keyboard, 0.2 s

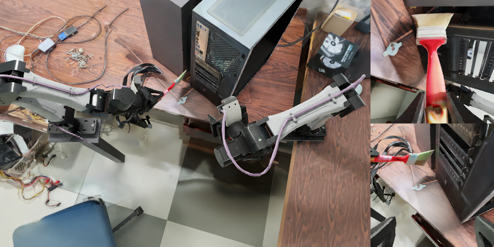R 115 757 281, -38 51 77, 90 0 44, 74. L -103 836 378, 77 45 44, 38 -89 25, 19. Camera 979, -1 95 30, 100 1 0

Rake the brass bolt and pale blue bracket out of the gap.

L> a14 r17 s3 e2 l4 x19
